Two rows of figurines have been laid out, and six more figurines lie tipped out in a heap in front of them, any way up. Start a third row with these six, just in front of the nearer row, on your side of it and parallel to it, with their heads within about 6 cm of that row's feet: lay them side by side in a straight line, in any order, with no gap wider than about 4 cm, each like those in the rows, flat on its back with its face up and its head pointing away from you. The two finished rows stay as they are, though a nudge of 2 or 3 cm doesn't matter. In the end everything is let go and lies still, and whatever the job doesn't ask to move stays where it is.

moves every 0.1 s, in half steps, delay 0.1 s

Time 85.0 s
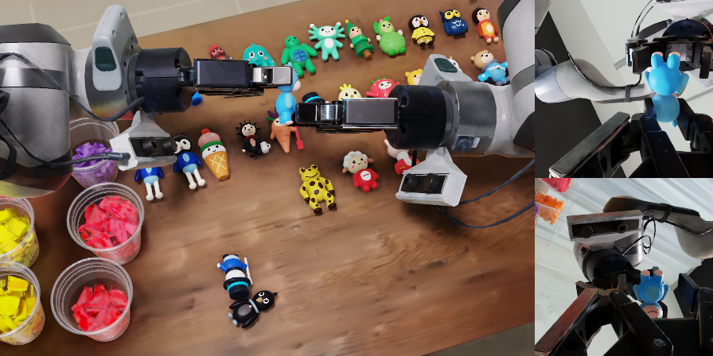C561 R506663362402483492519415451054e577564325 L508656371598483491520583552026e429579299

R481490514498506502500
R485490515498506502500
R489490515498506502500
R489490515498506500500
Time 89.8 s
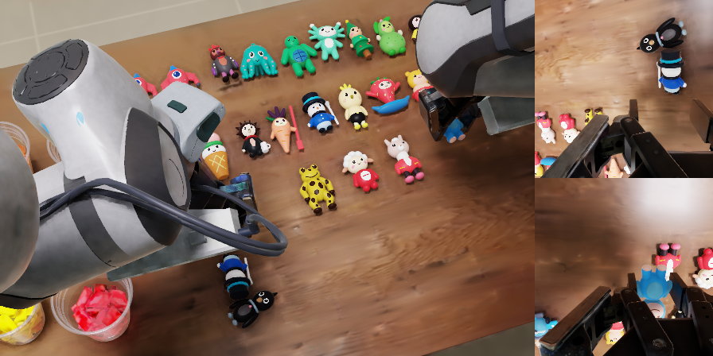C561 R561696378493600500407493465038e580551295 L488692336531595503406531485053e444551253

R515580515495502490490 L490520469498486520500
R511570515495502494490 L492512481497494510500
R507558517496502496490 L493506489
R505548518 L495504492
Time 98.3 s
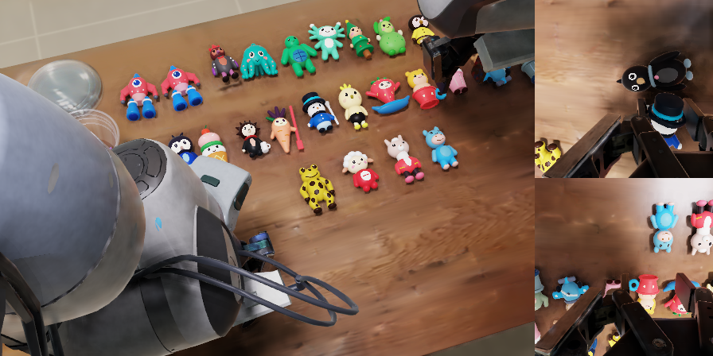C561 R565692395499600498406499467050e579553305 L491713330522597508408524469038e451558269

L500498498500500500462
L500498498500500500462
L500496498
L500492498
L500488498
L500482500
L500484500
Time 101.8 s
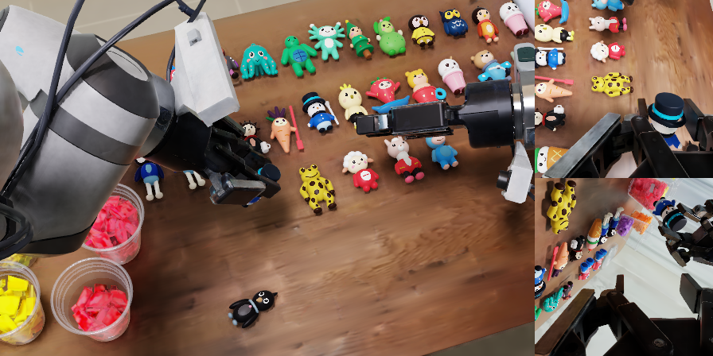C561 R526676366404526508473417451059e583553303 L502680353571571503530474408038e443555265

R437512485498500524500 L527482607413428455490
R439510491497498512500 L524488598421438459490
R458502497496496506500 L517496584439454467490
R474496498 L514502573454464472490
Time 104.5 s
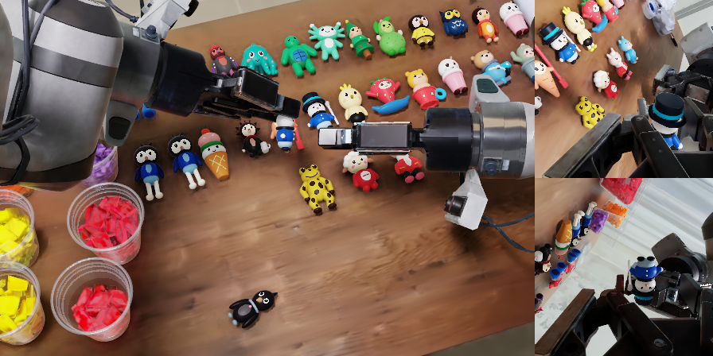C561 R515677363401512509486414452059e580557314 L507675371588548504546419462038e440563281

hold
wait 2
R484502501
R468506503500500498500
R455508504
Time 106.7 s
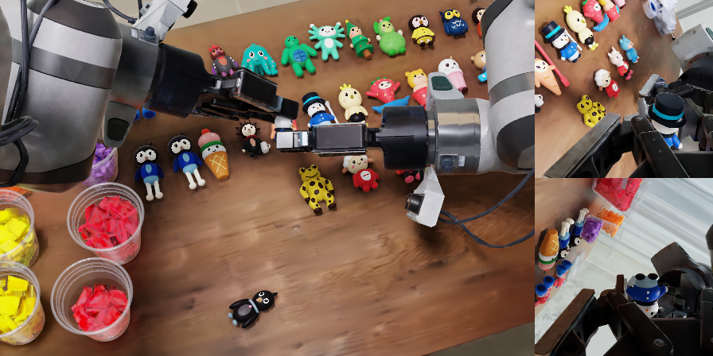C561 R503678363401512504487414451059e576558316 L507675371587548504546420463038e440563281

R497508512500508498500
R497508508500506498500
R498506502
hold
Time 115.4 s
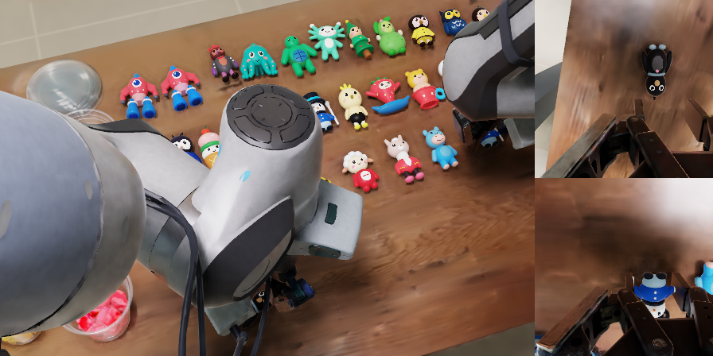C561 R578713384500600500406500467045e580557314 L500701326499600500446500584044e450554260

R500456502500500500506 L491556493
R503430514 L492542497
R504410524 L494532498
R506416529 L496522500
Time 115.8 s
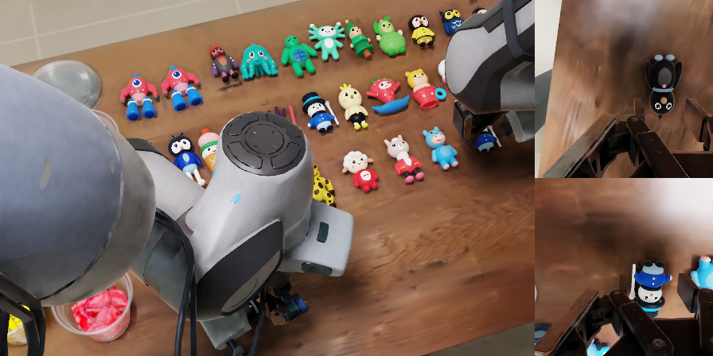C561 R578708385500600500406500466054e580556311 L499709325499600499446501584044e451557267

R507430541 L498514500
R508450547 L498510500
R508468549 L500508500
R508478549 L500508500
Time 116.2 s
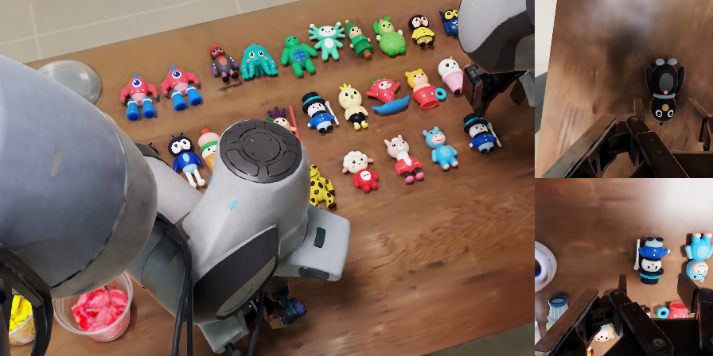C561 R579697390500600502406500467054e581553303 L499712325500600499446501584044e452558270

R507486543 L500508500
R505494533 L500506500
R506500529 L502504500
R506502527 L502504500
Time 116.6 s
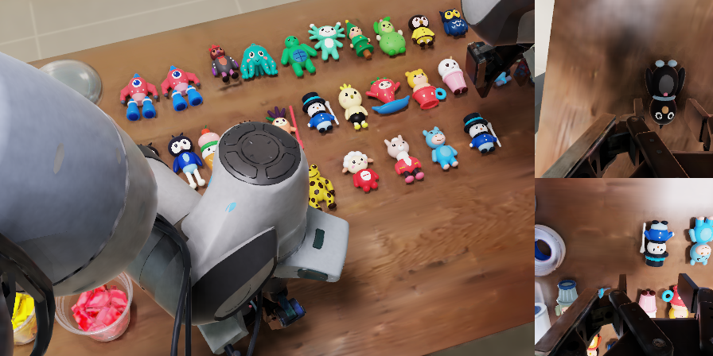C561 R579693395500600502405500467054e582553303 L499713325500600499446501584044e452559270

R506502529 L502504500
R506502531 L502504500
R505502533 L500504498
R504506528 L500502498
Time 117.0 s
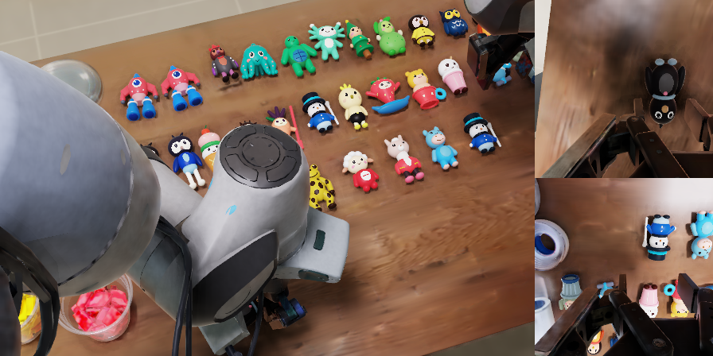C561 R580691396500600502405500468054e582553303 L499713326500600500446500584044e452559271

R504510524 L498504498
R503514518 L498504498
R503516516 L498504498
R503516514 L498502498
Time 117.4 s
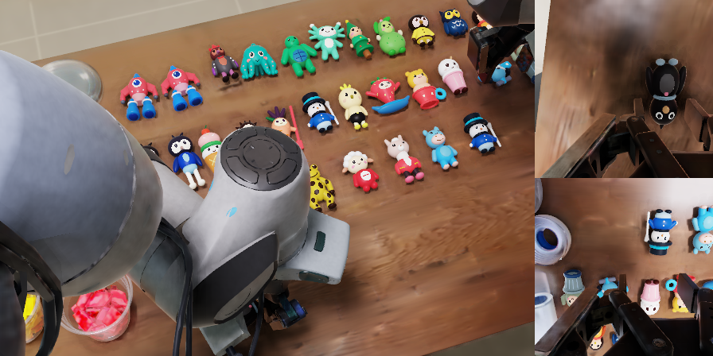C561 R580691398500600502405500468054e582553304 L499714326500600500446500584044e453559271

R503514514
R503512514
R501510512
R502506506
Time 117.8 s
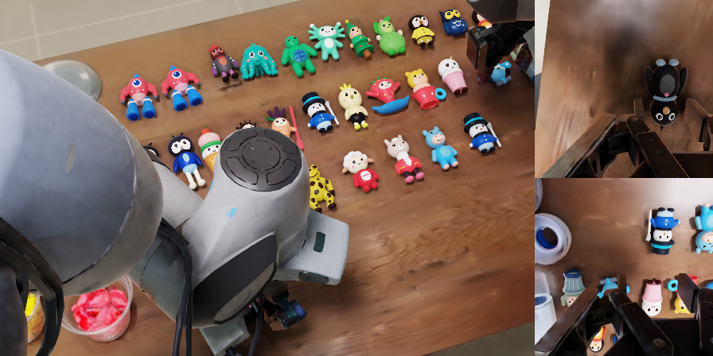C561 R580692399500600501405500468054e581554306 L499714326500600500446500584044e453559271

hold
R498496498
R498494496
R498494496
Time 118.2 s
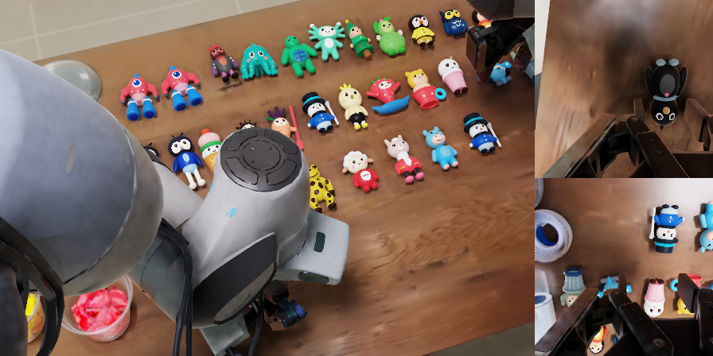C561 R580693400500600500406500467054e581554308 L499714326500600500446500584044e453559271

R498494496
R498494496
R498494496
R498494496
R498494496
R498496496
R498498494
R498500494
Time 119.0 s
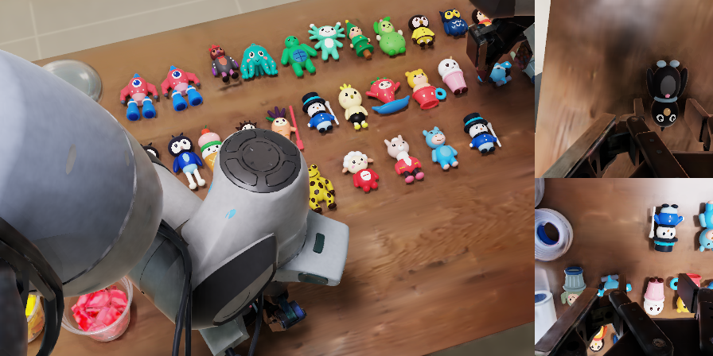C561 R580692400500600500406500466054e581554308 L499714325500600500446500584044e453559271

R498502494
R498502496
hold
hold
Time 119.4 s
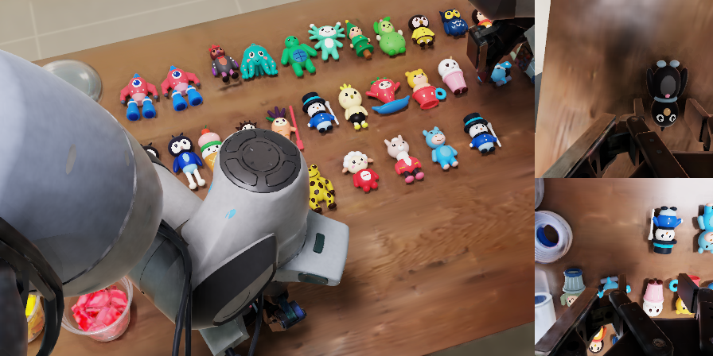C561 R580692400500600500406500466054e581554307 L499714325500600500446500584044e453559271

hold
hold
L500500500500500500460
L500500500500500500460
L500500500500500500460
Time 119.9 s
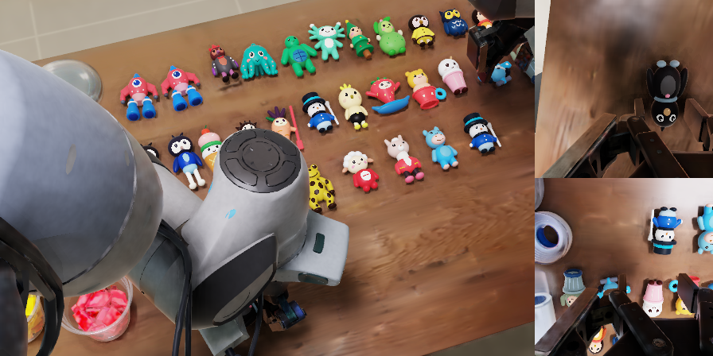C561 R580692399500600500406500466054e581554307 L499714325500600500446500584035e453559271

L500500500500500500473
L500500500500500500476
L500500500500500500476
L500476500500500500476
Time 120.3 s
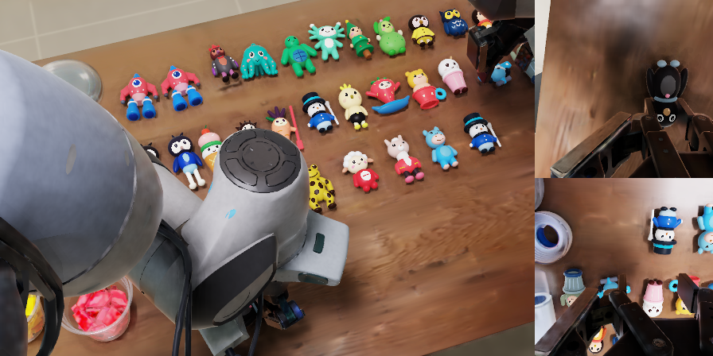C561 R580692399500600500406500466054e581554307 L499714325500600500446500584024e453559270

L500452500
L501434514500486500490
L498420524498470500490
L499432560496434500490
L502450593494402500490
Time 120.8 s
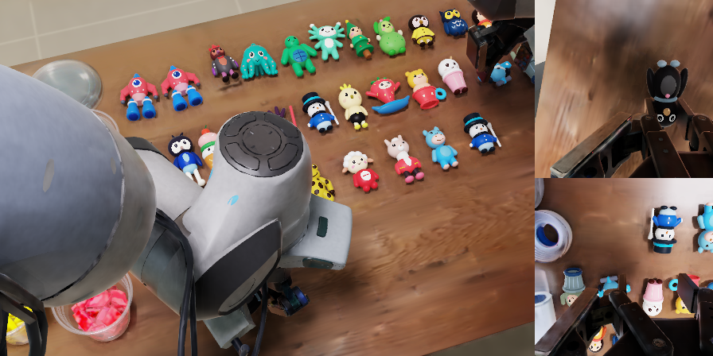C561 R580692400500600500406500466054e581554307 L499707328500600502439499579024e451557267

L508472623490376497490
L513488640488364495490
L520504642486362495490
L527514639486364495490
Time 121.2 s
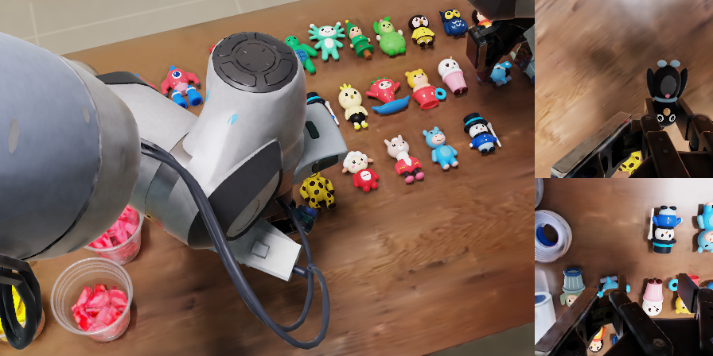C561 R580692400500600500406500467054e581554307 L498698345500600503404499529024e451557268

L531528613486388495490
L531538591486412497490
L527550556486444497490
L521558532488468497490
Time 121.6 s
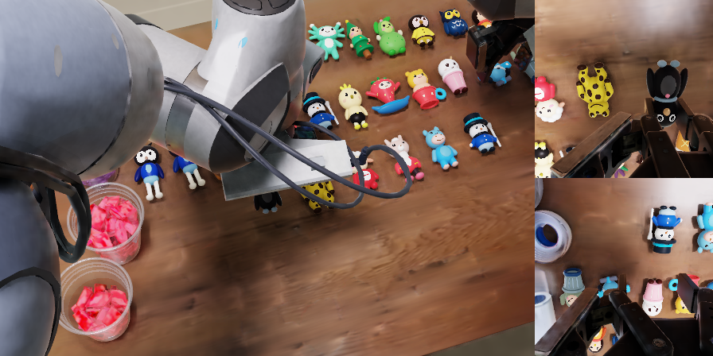C561 R580692400500600500406500467054e581554307 L499700362501600501404501474024e454563278

L517558513490484497490
L514554505492492497490
L514548505494494496490
L515542507494496496490
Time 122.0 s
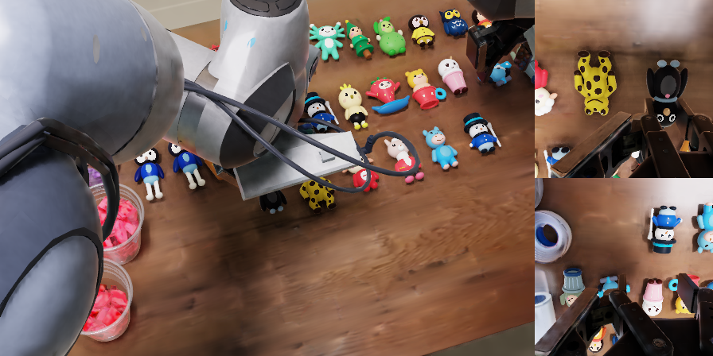C561 R580692400500600500406500467054e581554307 L500706363500600499406500465024e456567283

L513538507494496496490
L513534509496496496490
L513528509496496496490
L513522509496496496490
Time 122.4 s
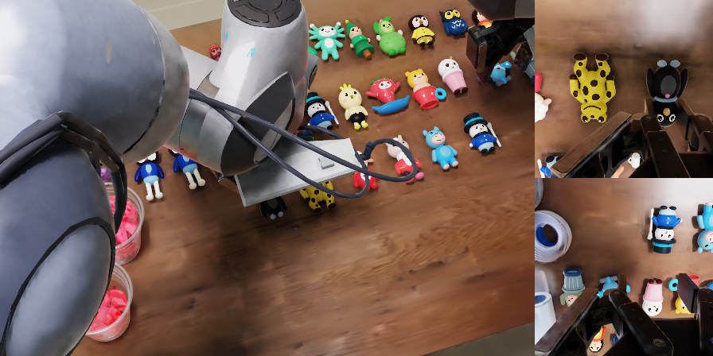C561 R580692400500600500406500467054e581554307 L500710363500600499406500465024e457569285

L513518507496496496490
L513514509496496496490
L513514507496498496490
L511514507
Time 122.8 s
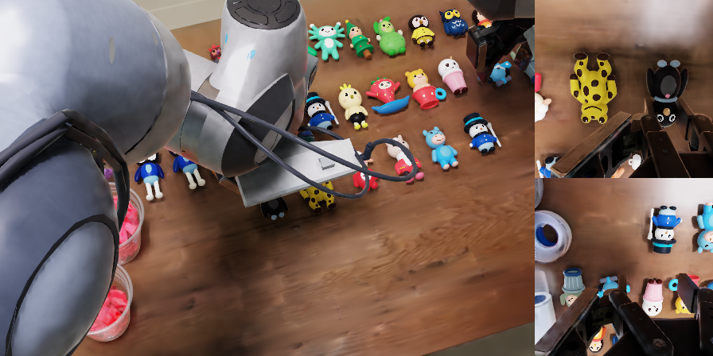C561 R580692400500600500406500467054e581554307 L500710364501600498407500464024e457569285

L508512505
L504508502
hold
hold
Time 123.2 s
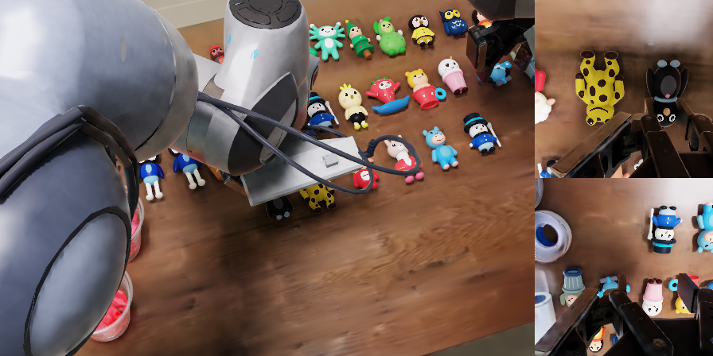C561 R580692400500600500406500467054e581554307 L502712365502600497407501463024e458571287

L498494498
L496494498
L496494496
L496496496
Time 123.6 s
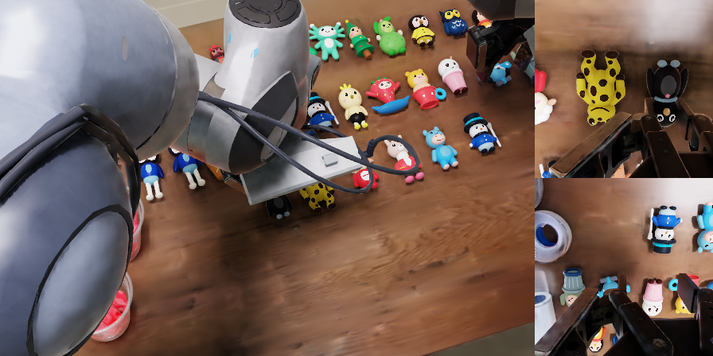C561 R580692400500600500406500467054e581554307 L502713365503600497407501464024e458571287

L496496496
L496496496
L496496496
L498496496
L498496496
L498496496
L498496496
L498496496
L498498496
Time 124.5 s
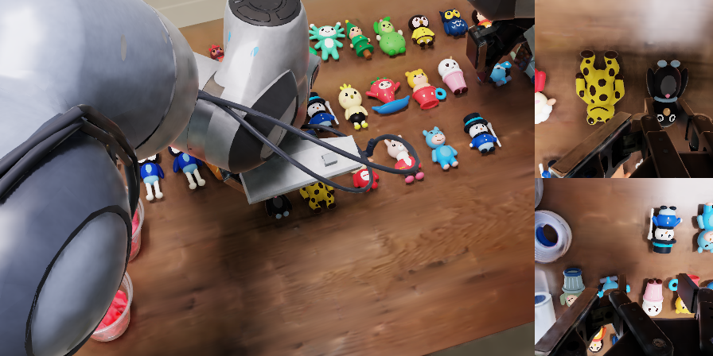C561 R580692400500600500406500467054e581554307 L502712365502600497407501464024e458571287

hold
hold
hold
hold
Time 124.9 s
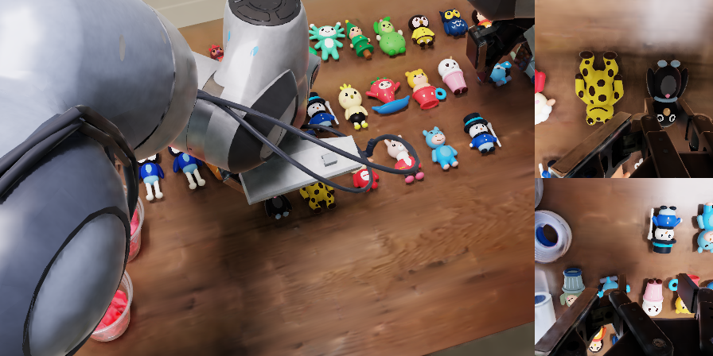C561 R580692400500600500406500467054e581554307 L501712364502600497407501464024e458571287

hold
hold
hold
R513486493500500500512 L502506502
R525472486500500500512 L502512502
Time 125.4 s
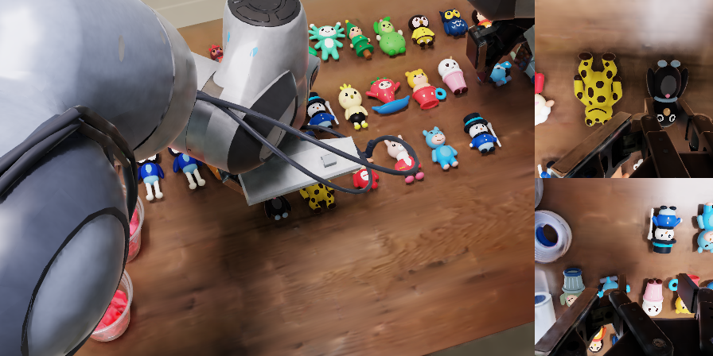C561 R580692400500600500406500467054e581554307 L501712364502600497407501464024e458571287

R548444474500500500511 L502512502500498500514
R568418459 L502510504500498500512
R572406450 L502486506500498500512
R571404446 L502462506500498500506
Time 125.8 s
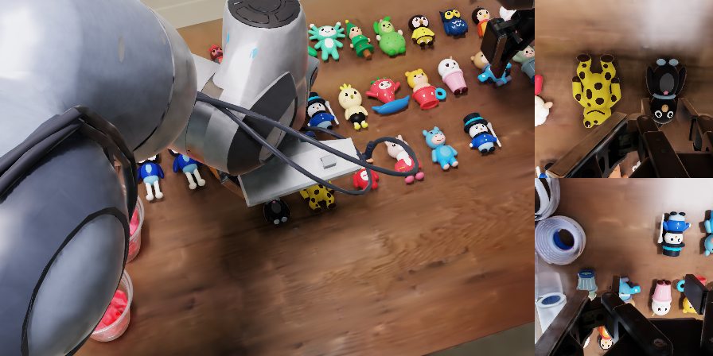C561 R586687399500600500406500467066e583553303 L501712364502600496407501464033e458570286

R556422450 L496424506502500500530
R544440457 L488394501500500500530
R529464466 L469364489502500502530
R520480476498498494500 L448348478504500502516
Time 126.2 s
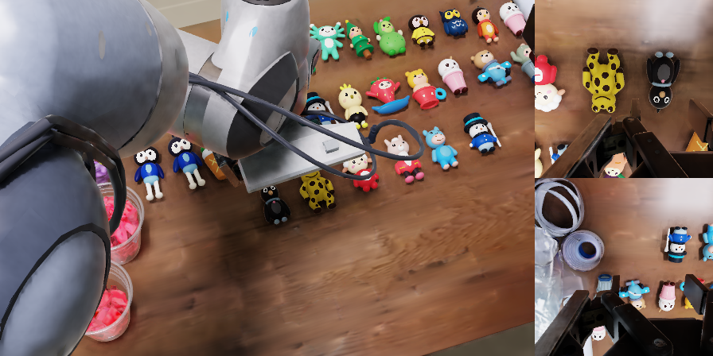C561 R594676394497600501405498467066e585550292 L501700365502600497407501464062e455565280

R516490481497498494500 L438358471
R515492485497498494500 L434374469504500504500
R515492487497498494500 L446408473
R515492487497498494500 L459436481
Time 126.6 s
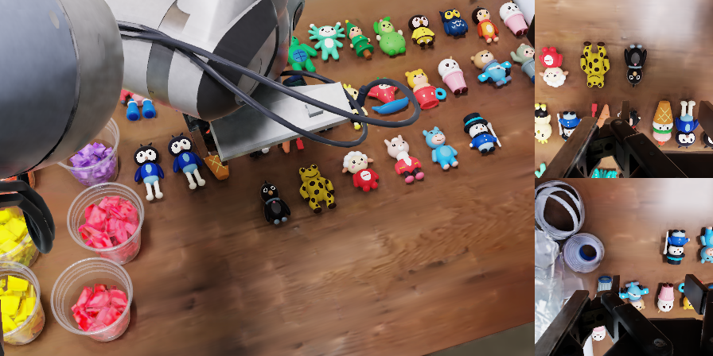C561 R594676393497600501406498467066e585550290 L494681362501600499407501464066e450557269

R513490489 L475468490
R509490493 L484490499
R504492496 L490502503
R500496498 L493506507
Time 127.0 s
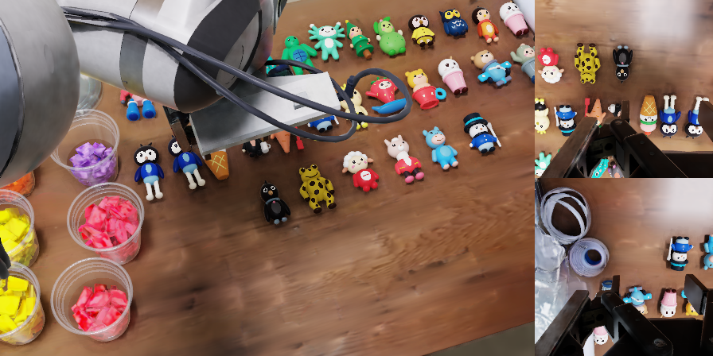C561 R596675391499600500406499466066e585550289 L491674359500600500407500464066e447554262

L493504509
L495504510
L497504508
L502504506
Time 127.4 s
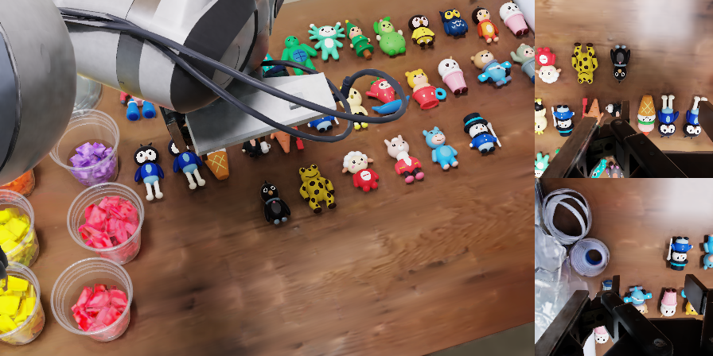C561 R596675391500600500406500466066e585550288 L490675359500600500407500464066e447554262

L503504506
L503504506
L503502506
L503500506
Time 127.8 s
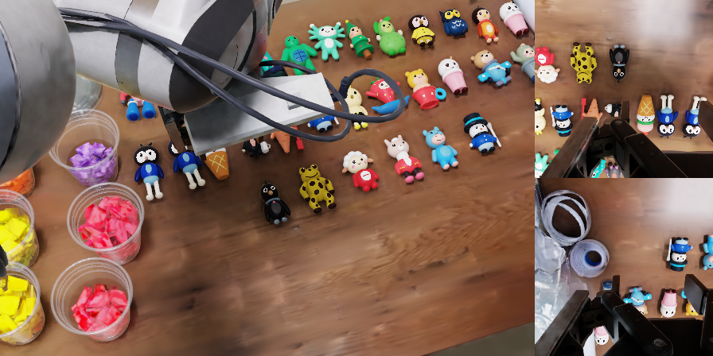C561 R596675391500600500406500467066e585550288 L489675359500600499407500463066e447554262

L503500506
hold
hold
hold
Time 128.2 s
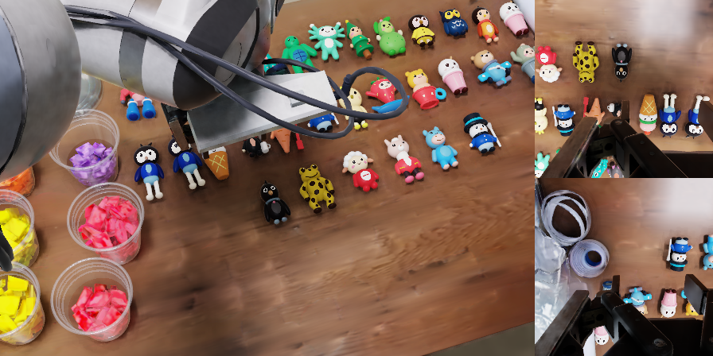C561 R596675391500600500406500467066e585550288 L490675360500600499407500464066e447555263

hold
hold
hold
hold
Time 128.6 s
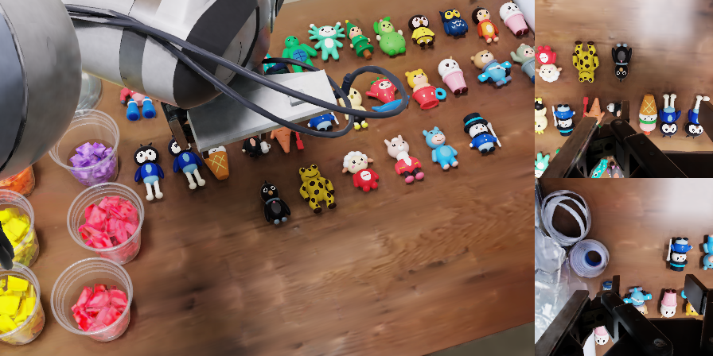C561 R596675391500600500406500467066e585550288 L490675360500600499407500464066e447555263

hold
hold
hold
hold
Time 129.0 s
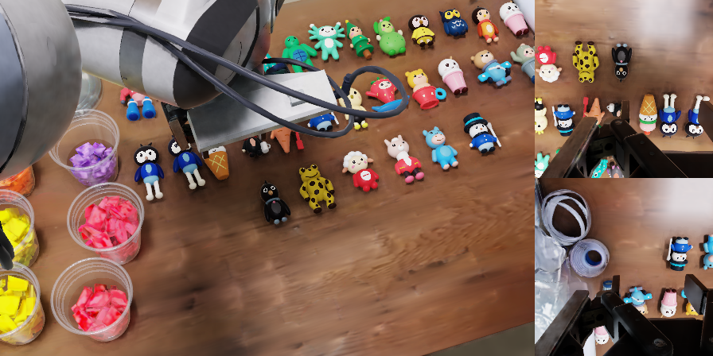C561 R596675391500600500406500467066e585550288 L490675360500600499407500464066e447555263

hold
hold
hold
hold
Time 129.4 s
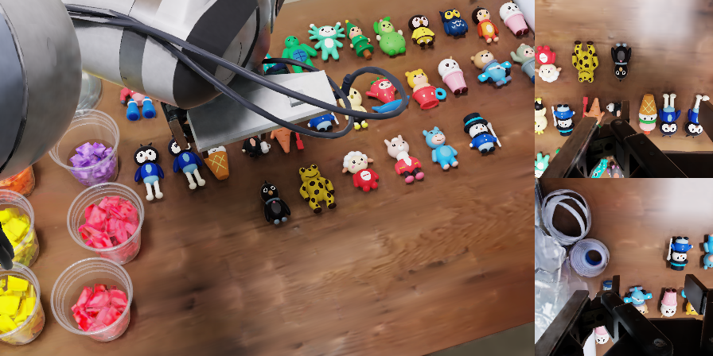C561 R596675391500600500406500467066e585550288 L490675360500600499407500464066e447555263

done
